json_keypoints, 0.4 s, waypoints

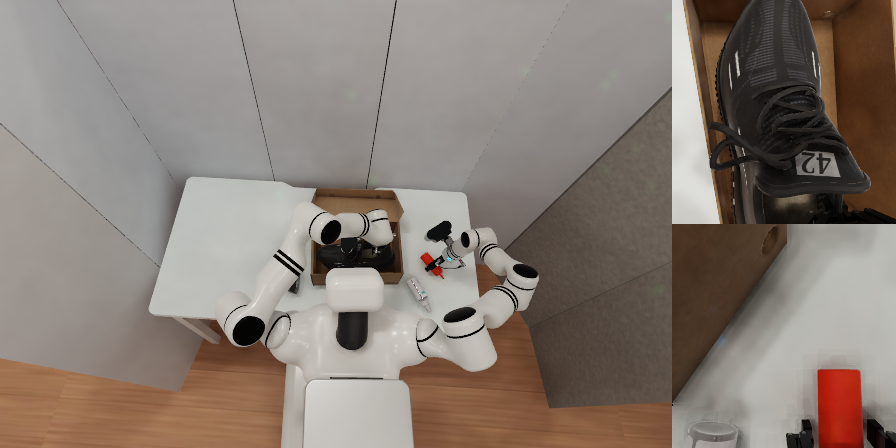R 366 -320 23, 11 12 -99, 60 -80 -3, 51. L 371 -85 171, 28 -8 -96, 96 -1 28, 6. Camera -172 40 1329, 47 1 -88, 5 -100 2
{"right": {"points": [352.7, -334.1, 141.8, 345.0, -291.4, 24.5, 387.7, -348.1, 22.5]}, "left": {"points": [337.3, -75.4, 286.2, 383.0, -85.5, 175.0, 358.4, -85.3, 167.8]}}

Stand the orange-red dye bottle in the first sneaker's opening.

{"right": {"points": [322.4, -356.7, 137.0, 333.3, -300.3, 25.5, 376.9, -358.2, 24.1]}, "left": {"points": [328.3, -74.0, 237.0, 371.3, -83.8, 125.0, 352.1, -83.6, 119.4]}}
